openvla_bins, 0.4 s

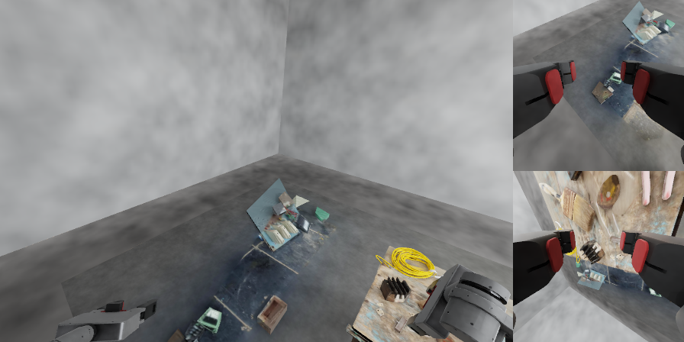R 560 459 741, 33 56 76, -68 70 -22, 106. L -463 521 857, -6 32 94, 100 5 5, 106. Base. Camera 824, 3 -92 -40

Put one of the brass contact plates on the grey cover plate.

135 128 138 128 135 131 255 128 128 128 128 128 128 255 128 128 128
